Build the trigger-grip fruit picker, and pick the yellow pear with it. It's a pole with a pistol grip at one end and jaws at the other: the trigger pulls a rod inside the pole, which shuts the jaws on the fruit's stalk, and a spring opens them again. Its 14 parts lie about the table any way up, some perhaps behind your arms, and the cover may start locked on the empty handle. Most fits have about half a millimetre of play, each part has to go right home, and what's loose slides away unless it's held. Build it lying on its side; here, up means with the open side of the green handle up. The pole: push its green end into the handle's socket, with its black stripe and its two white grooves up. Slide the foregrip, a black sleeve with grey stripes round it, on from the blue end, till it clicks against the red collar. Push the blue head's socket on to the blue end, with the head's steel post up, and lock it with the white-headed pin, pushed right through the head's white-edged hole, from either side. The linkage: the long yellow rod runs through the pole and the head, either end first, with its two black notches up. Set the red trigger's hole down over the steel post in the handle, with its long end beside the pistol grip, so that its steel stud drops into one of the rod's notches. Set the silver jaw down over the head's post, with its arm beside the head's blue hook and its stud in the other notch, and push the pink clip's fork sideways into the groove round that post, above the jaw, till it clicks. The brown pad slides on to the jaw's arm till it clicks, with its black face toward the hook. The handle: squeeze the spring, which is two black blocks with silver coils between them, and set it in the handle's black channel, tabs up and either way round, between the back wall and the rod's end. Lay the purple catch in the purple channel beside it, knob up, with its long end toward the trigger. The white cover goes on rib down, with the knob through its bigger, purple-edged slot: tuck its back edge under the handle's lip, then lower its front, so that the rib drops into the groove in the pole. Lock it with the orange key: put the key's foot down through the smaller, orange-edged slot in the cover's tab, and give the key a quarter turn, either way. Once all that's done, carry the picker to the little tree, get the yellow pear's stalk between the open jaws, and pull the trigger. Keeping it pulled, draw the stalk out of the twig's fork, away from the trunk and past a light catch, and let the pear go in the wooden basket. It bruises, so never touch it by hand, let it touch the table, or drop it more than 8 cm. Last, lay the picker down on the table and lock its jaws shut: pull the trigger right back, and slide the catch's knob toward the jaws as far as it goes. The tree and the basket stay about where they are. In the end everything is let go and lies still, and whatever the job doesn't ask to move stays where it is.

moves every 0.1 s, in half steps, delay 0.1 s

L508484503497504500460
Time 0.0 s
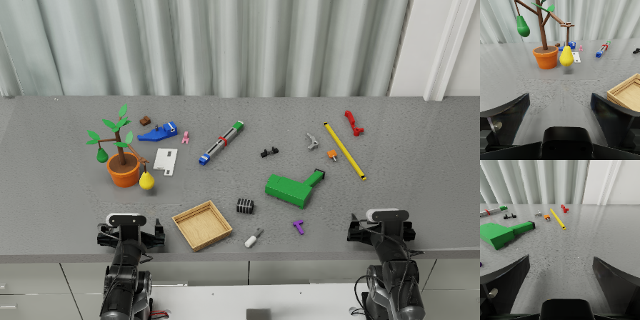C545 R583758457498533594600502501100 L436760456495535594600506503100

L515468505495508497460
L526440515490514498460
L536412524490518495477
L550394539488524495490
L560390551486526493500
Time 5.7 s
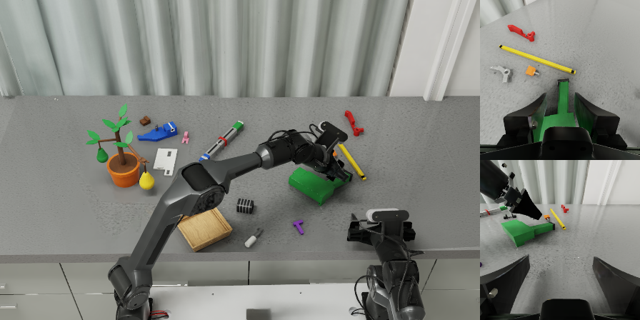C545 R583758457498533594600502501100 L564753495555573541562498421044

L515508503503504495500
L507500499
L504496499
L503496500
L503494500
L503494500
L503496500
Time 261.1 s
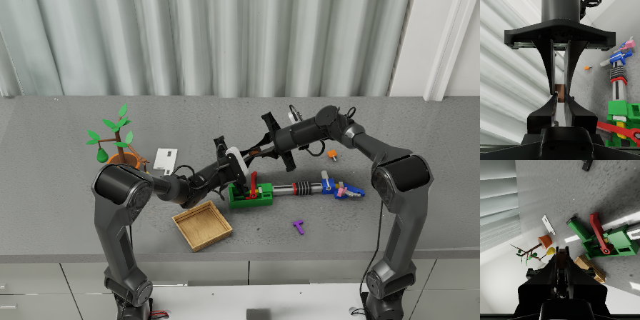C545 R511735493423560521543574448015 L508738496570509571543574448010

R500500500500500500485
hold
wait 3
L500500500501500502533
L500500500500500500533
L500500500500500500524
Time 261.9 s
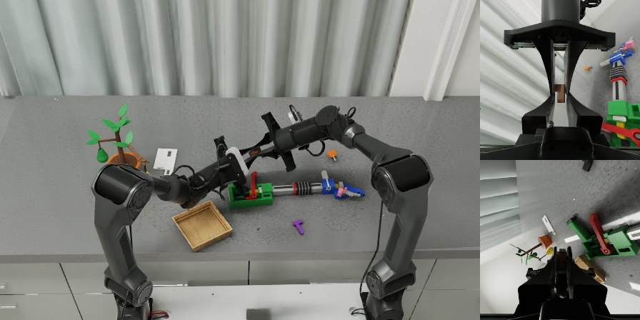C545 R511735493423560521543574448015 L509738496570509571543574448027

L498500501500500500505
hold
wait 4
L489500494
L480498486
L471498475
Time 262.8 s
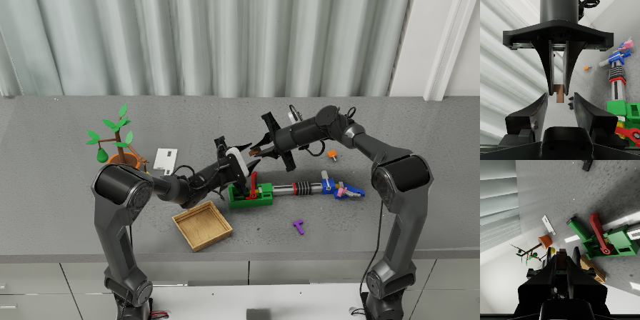C545 R511735493423560521543574448015 L508739495570509570542574448041

L468494469
L474494472
L479494476
R504484502504498499490 L487494485
R510468502507496496490 L493496492
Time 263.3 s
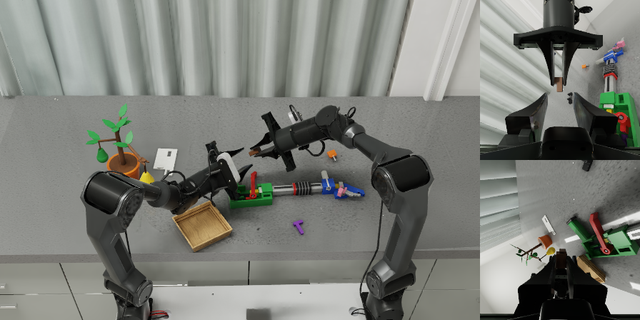C545 R511735493423560521543574448015 L503738490570509570542574448041

R534474505522486486490 L496498495
R556488510536476474490 L497500497
R581506512551466461490 L501496510497496503500
R595516513559458455490 L504492523492492507500
R603524509560452451490 L505484543486486512500
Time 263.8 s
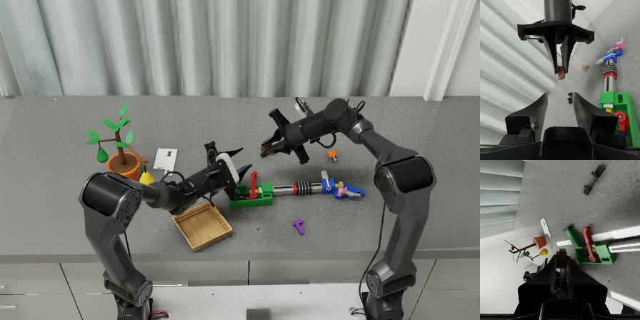C545 R520733496428566523558575468015 L503738491570510571542574448041

R609532504558448448490 L507478557482482516500
R611538497554444446490 L506482566472478519500
R613540493551442443490 L507488570463474521500
R615540486545438442490 L514512562451474523500
R616540482543438442490 L519532552444478524500
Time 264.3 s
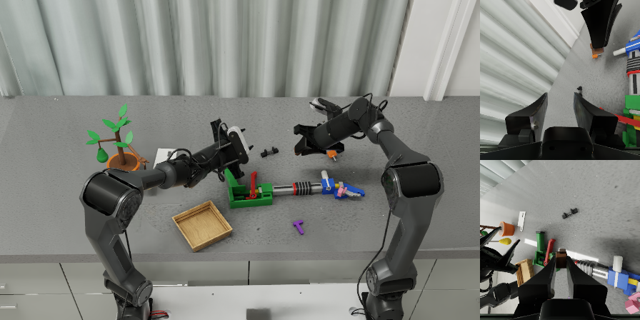C545 R542739497443578526582553520015 L504732504557528577541571443041

R618540475536434443490 L533550527437488525500
R617540471531432441490 L546558505431496525500
R613540463526432444490 L566560470427510523500
R612540459521432445490 L577560442423520521500
R606538454514432449490 L579558417428532517500
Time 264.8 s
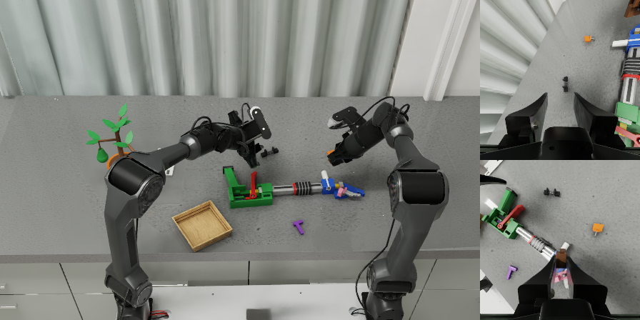C545 R565745493462589526575513565015 L513742509545567559537546419041

R600538451508434451490 L578554401431538512500
R590538449500438457490 L566548401443538507500
R586538447496440461490 L555540405451536505500
R576538448493446467490 L540532418462530501500
R568538447490450469490 L531522426469526500500
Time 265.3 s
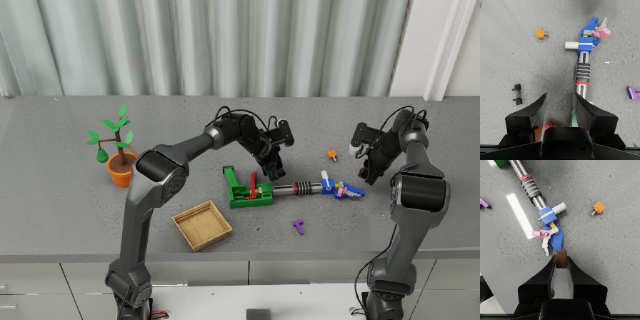C545 R584749485477595521541489591015 L528754496548585520519512403041

R549546455483460480490 L517508440477520501500
R534552463478470487490 L508496454484516500500
R509562474476480494490 L501488462489512499500
R493570480475486498490 L498486464490510501500
R484566485479490500490 L497486466490510501500
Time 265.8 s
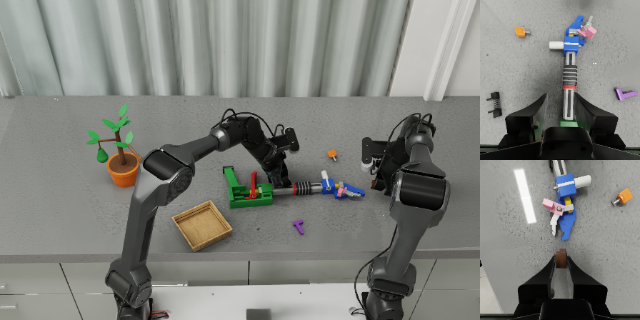C545 R590755481482598513520491598015 L531758492549586510513504401041

R482558489482492500490 L497488466490510501500
R490542488486494499490 L498488470493508501500
R495532485487496498490 L497488479496506501500
R498524483487498498490 L498490486
R500522484487498498490 L499496493
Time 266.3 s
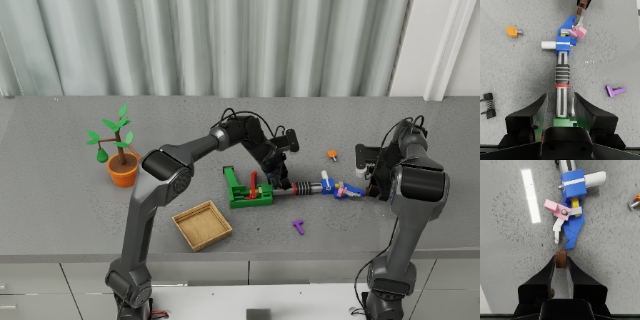C545 R588761481481598508517495598015 L531756488549587505510501400041

R501522483487498498490
R501522483489498499490
R503518485490498498490
R504512489493498498490
R502506493
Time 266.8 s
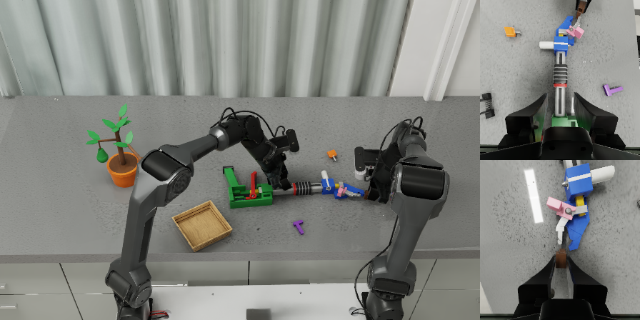C545 R588763480481598505517498599015 L531756488549587505509500400041

R500502494
R499502496
R500500497
hold
hold
hold
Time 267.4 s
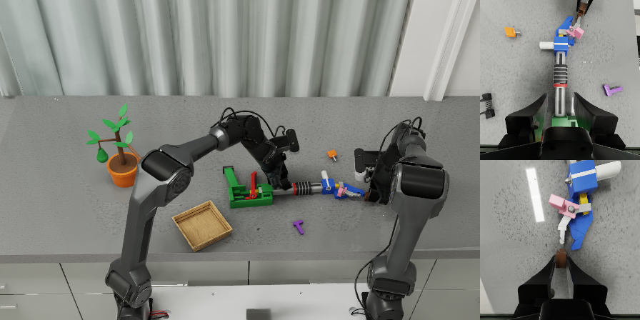C545 R588764479482598504516499599015 L531756488549587505509500400041

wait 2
L504516502
L510530502
L513546502499500498500
L514558504
L510556505
L510546505
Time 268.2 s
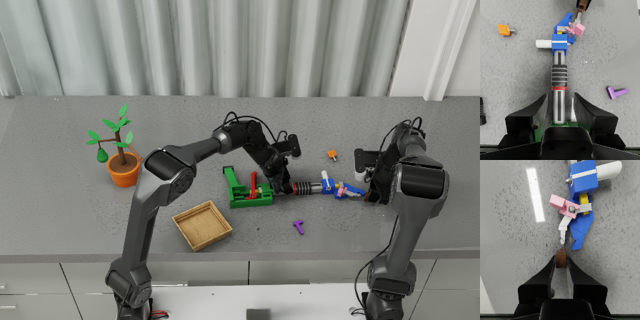C545 R588764479482598503516500599015 L533761488550587504508500400041

L504530505
L503520503
L500514503
L500512503
L498512501
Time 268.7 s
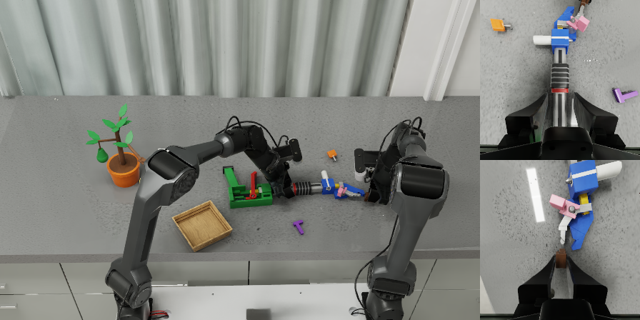C545 R588764479482598503516500599015 L534764488550586504508500400041

L498512501
L498510501
L498506501
hold
hold
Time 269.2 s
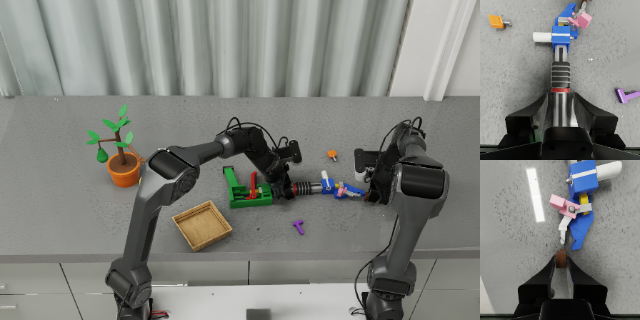C545 R588764479482598503516500599015 L533766488550587504508500400041

hold
hold
R494502502498500501490 L500500500500498500460
R489506502497502505490 L500500500500498500460
R487504503497502505490 L500500500500500500474
R487502503 L500500500500500500481
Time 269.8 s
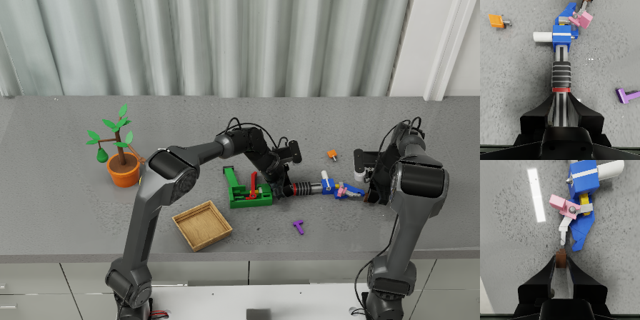C545 R587764479481598502516501599015 L533766488550587504509500400020

R488498505 L500500500500500500481
R491498502 L500500500500500500481
R494498502
R494498502
R494498502
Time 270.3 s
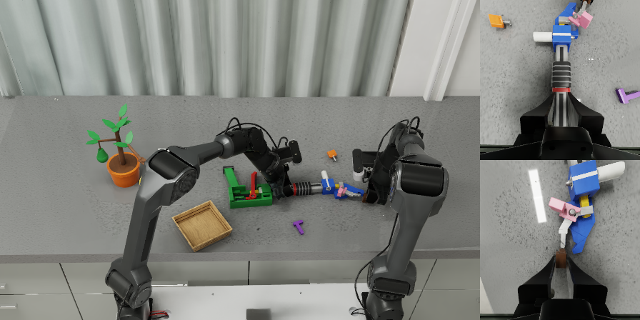C545 R586765479481598501516502599015 L533766488550587504509500400020

R494498502
R497498503
hold
hold
hold
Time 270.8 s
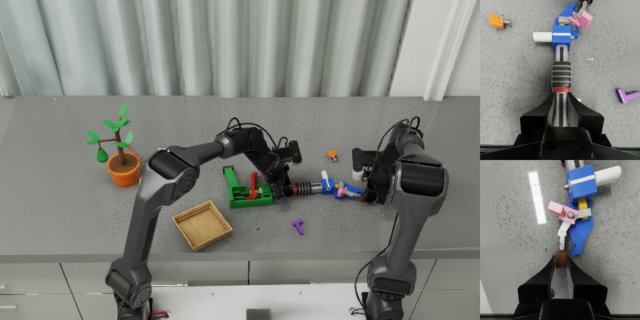C545 R586764480480598502517502599015 L533766488550587504509500400020

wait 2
R498500501
R496500501
R493500501
R491500502
R491498502
R487498500500506500490
R483500499500512500490
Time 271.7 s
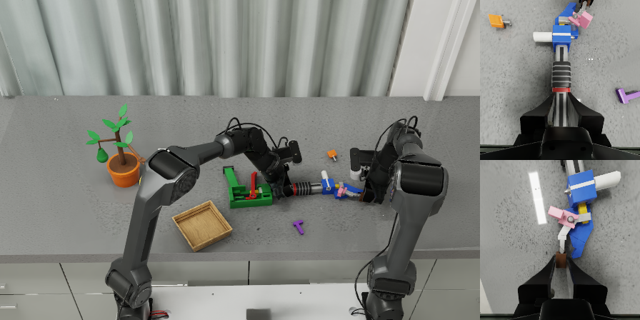C545 R584764480480598501517502598015 L533766488550587504509500400020

R475498498500516500490
R467498499502518499490
R472498501504514499490
R479498503504508499490
R485498505
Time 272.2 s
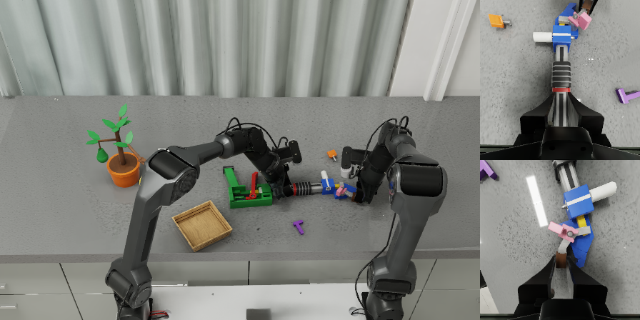C545 R579764480480598501527505596015 L533766488550587504509500400020

R485498505
R488496505506498500490
R488496505506498500490
R495496504506498500490
R501496502506498500490
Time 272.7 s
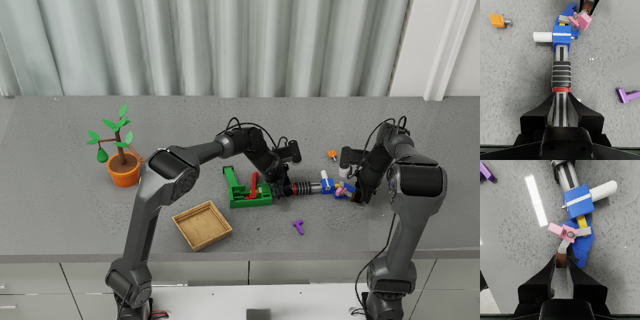C545 R579765480481598501529505596015 L533766488550587504509500400020

R500496503507498502490
R500496503507498502490
R497496503506496500490
R497498503506498500490
R497498503506498500490
hold
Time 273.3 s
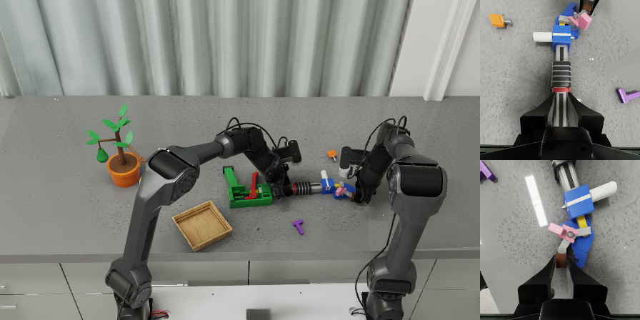C545 R579764480481598501528504596015 L533766488550587504509500400020

hold
hold
hold
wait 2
R500500500500500500521 L500500500500500500519
R502500499497500500521 L500502500500500500519
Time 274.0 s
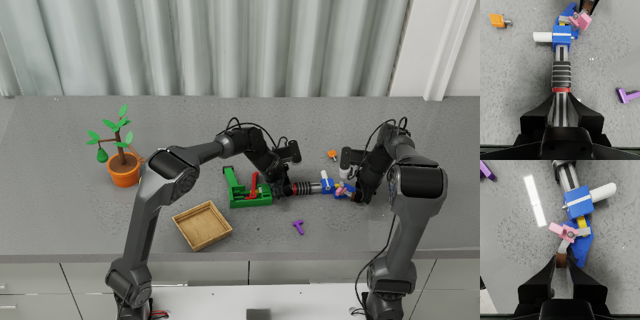C545 R579764480480598503527503596017 L533766488550587504509500400021

R502500499497500500516 L500500500500500500515
R506502498 L497500505
R509478498502500496500 L490482506
R511456501505502496500 L484462506
R506422516516508494500 L469440495
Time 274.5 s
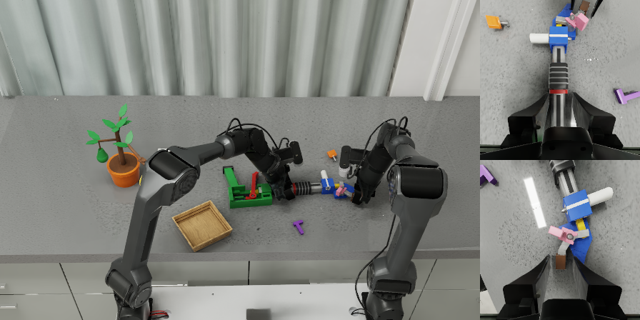C545 R578763480479598504527502596035 L534766487550587504508500400037

R502400530523514493500 L453418485
R495380544532524494500 L436414468
R487370553536528496500 L421424451
R478372561535534501500 L421444444
R469378566534538505500 L426458448495498504500
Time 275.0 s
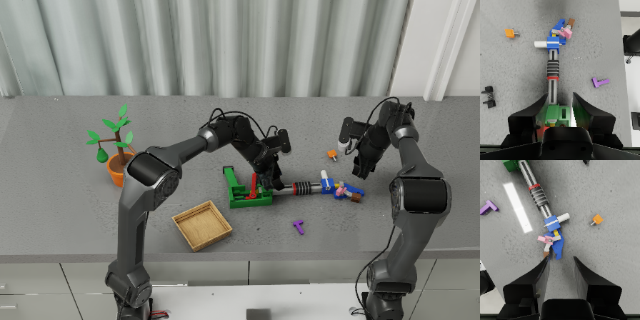C545 R576741488483595524538483591035 L524750482551586505508501400037

R448392584527544513500 L439484457495498504500
R432400598523548520500 L452504465495498504500
R411432611515550527500 L469528479495498504500
R399456616509552529500 L484542493
R388484609504550529500 L494532505
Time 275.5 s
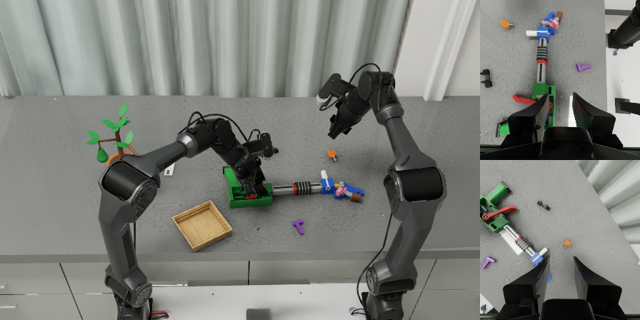C545 R560722504481589541563479574035 L514747473550586504508500400037

R384500602504548529500 L498520507
R387528586498544523500 L498512507
R394546576496540520500 L498512507
R413566561494534511500 L500510506
R430578547491530505500 L498510507
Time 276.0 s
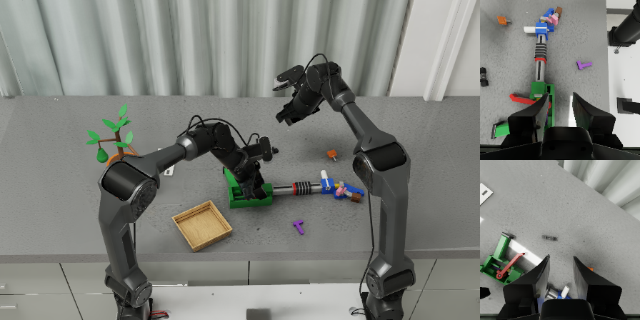C545 R535733519480591536584497555035 L514749473551586505508501400037

R449576539496524501500 L498510504
R459568532501520502500 L500508503
R471548530507516502500 L501506502
R478534527510512502500 L500504500
R491506523514508501500
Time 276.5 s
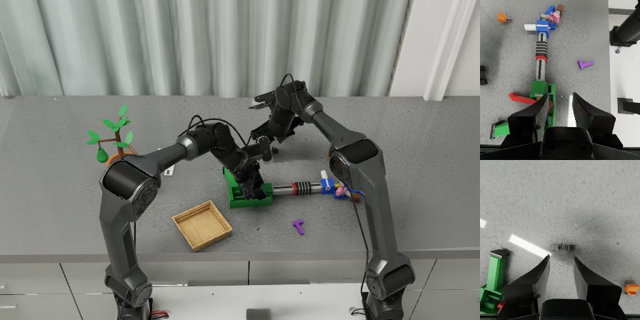C545 R523755522485596525590503543035 L514750474550586504509500400037

R500484521517504501500
R505468522517504501500
R505462522517502501500
R505460522517502501500
R505460522518502500500
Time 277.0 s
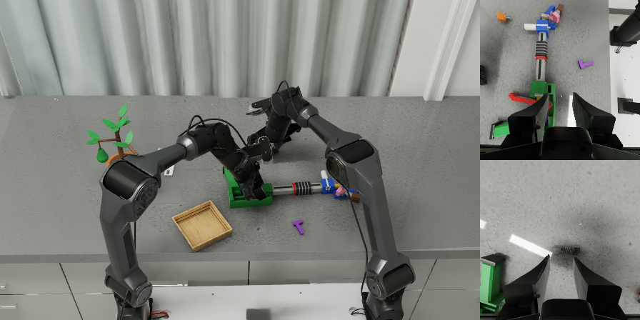C545 R522760522486596524591503541035 L514750474550586504509500400037

R504462520517502501500
R502466514513502502500
R501474507508500503500
R500486503
R500494503
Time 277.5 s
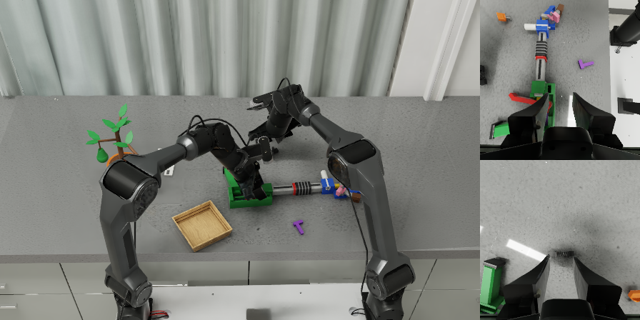C545 R523756524486594530591501541035 L514750474550586504509500400037

hold
hold
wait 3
R503518503499498498515
R504534507499496498515
R502550509499494498508
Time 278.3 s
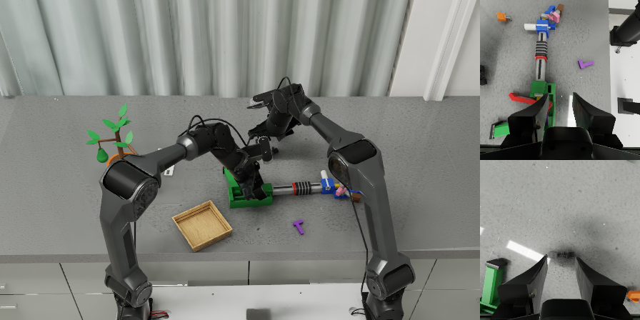C545 R522755525485594532591501541046 L514750474550586504509500400038

R502562509497494497500
R501560507
R498552504
R500536503
R500522500
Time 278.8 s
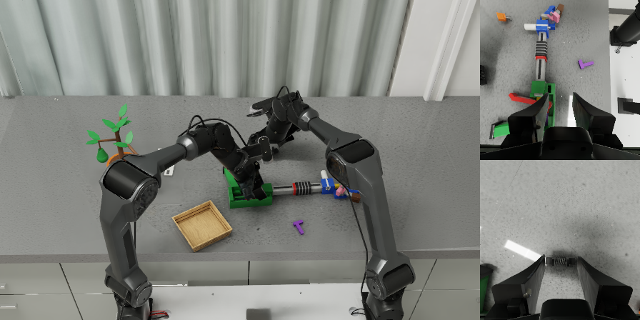C545 R523763527485594532591500542050 L514750474550586504509500400038

R502516499
R503514497
R503514497
R503516497
R500514497
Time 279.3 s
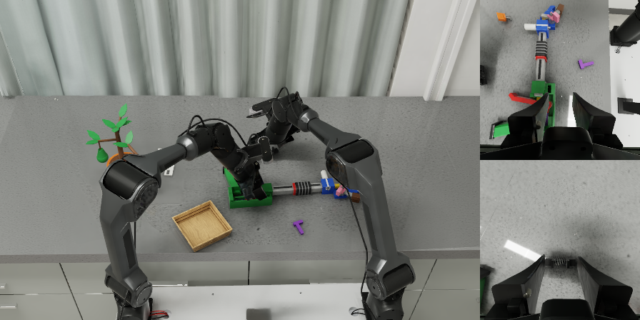C545 R523764527485594532590500543050 L514750474550586504509500400038

R500510497
R499504498
hold
hold
hold
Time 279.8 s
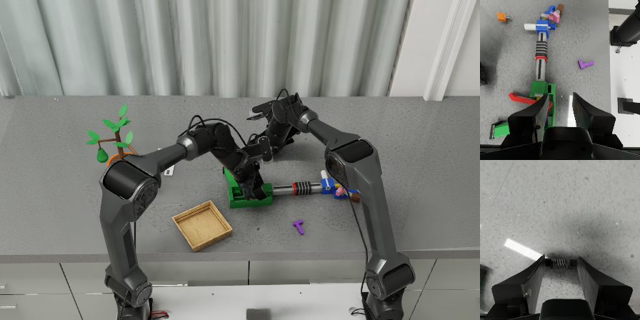C545 R523766527486594530590500543050 L514750474550586504509500400038

hold
R500498500501500502460
R500498500501500502460
R500500500500500500464
R502498499500500500483
R500498497500500500489
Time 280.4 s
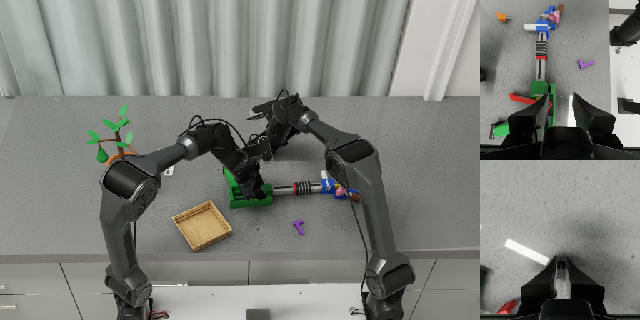C545 R523766527485594531590500543011 L514750474550586504509500400038

R502500499500500500489
R502500499500500500489
R502498499
R502500499
R500500500
hold
L486490493501490502500
L470478486503480503500
R496476495 L446472480504464505500
R493456492 L431472478505454503500
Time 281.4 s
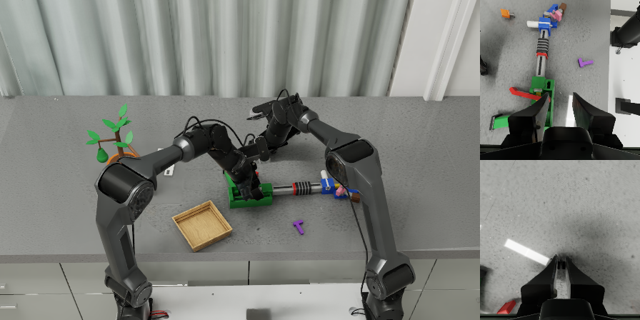C545 R523766527485594531590500543011 L510748472549587508516500401038

R473436465498506501490 L414488471510442499500
R449422441500512503490 L403502470512434495500
R429422408500522503490 L404518471514436488500
R421428386501526502490 L411526476515440484500
R428446377503530500490 L429532485517452483500
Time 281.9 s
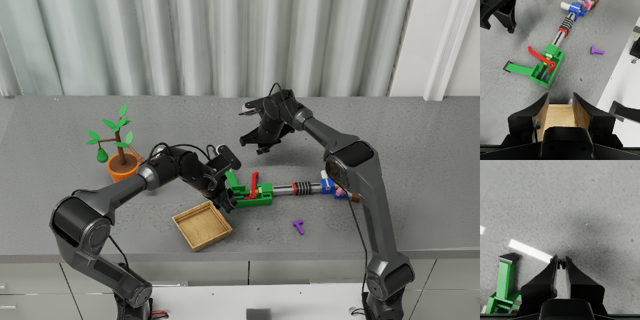C545 R515755516487595529593502537011 L491747463544584531554503416038

R441466374502534499490 L444536490517460483500
R456490385503534497490 L461540497514472485500
R470504397505532496490 L472542501512480487500
R480518422506526495490 L483536504512486490500
R487528442506520495490 L488532508512490492500
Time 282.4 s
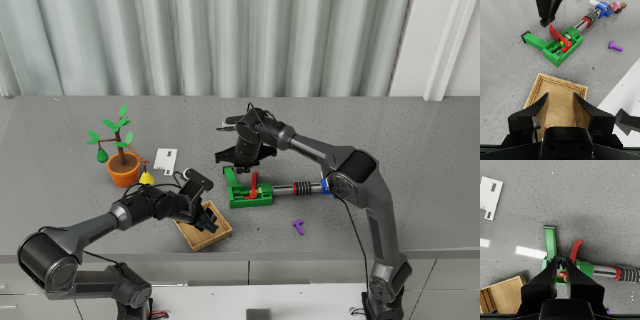C545 R502749490492594532598503517011 L480756457543577546574498433038

R496538471506512495490 L496518511510494497500
R500544494507506496490 L503506516511500501500
R502530506507502496490 L507498518510502502500
R502514509507500496490 L509498516508504503500
R502504509506500495490 L509498516508504503500
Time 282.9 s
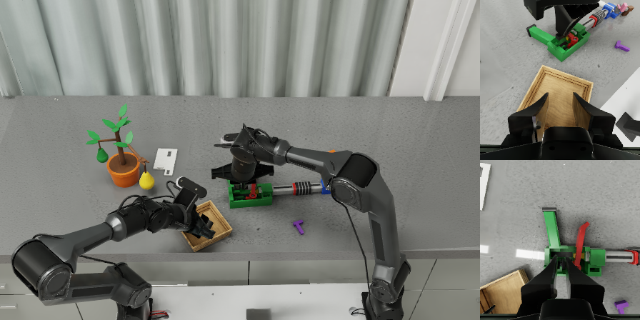C545 R501756484494594533599502510011 L478759456543575550578497437038

R502502509506500495490 L509498516508504503500
R504502507506500495490 L506500513505504503500
R504502507505500493490 L505500509
R502502506503500495490 L502500506
R500504503 L501498504
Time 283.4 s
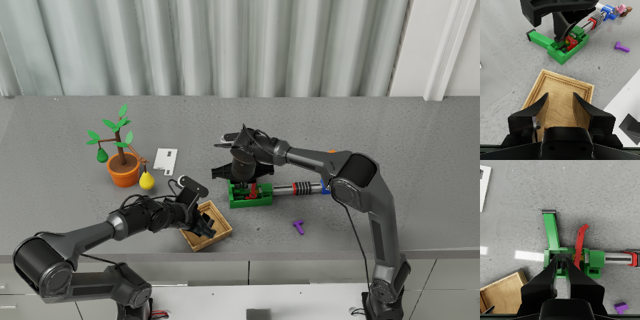C545 R502756485495593535599501511011 L478758457544574552576500435038

R501504502 L503496503
hold
hold
hold
hold
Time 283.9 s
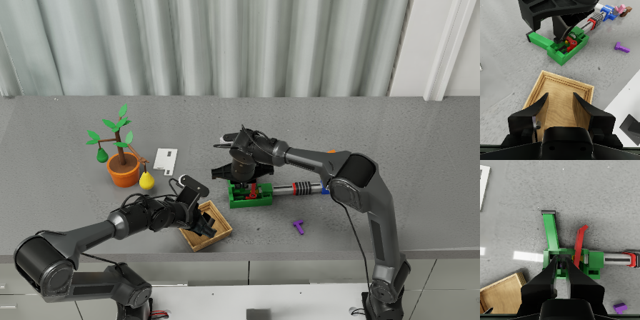C545 R502756485496593536599500511011 L479758458544573552576500435038

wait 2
R501508502
R503516503500502500490
R501522504
R500528503500502503490
R500522503
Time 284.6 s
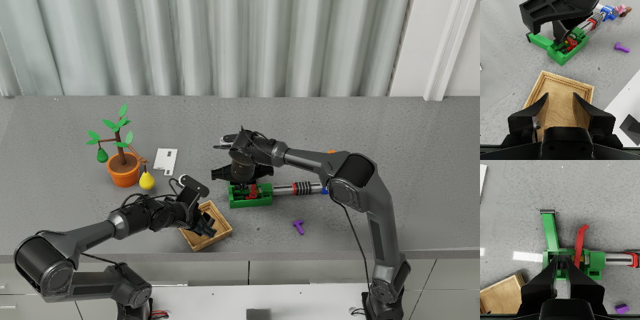C545 R502757485497593536600500510011 L479758458544573552576500435038

R501514502
R503510503
R503508503
R503506503
R503506503
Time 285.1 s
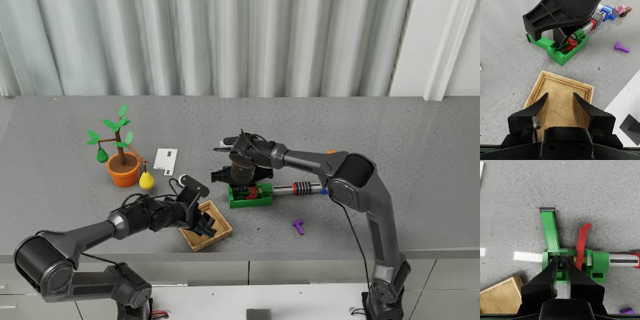C545 R502759485496593536600500510011 L479758458544573552576500435038

R503504503
R503502503
hold
hold
hold
